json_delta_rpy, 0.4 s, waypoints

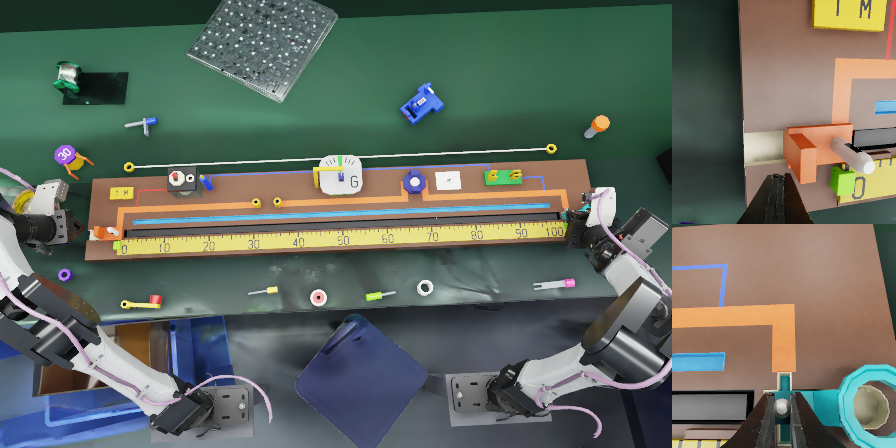R 365 -516 50, 70 4 -71, 0 -100 -7, 7. L 378 564 90, 25 -24 -94, -1 -97 25, 0. Camera 81 24 1084, 27 -1 -96, -5 -100 0

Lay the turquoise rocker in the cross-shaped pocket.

{"right": {"position": {"x": 0.3, "y": -0.1, "z": 2.7}, "rotation": {"roll": -0.4, "pitch": -0.4, "yaw": 0.1}, "grip": 0.00}, "left": {"position": {"x": -0.2, "y": -0.3, "z": -0.2}}}
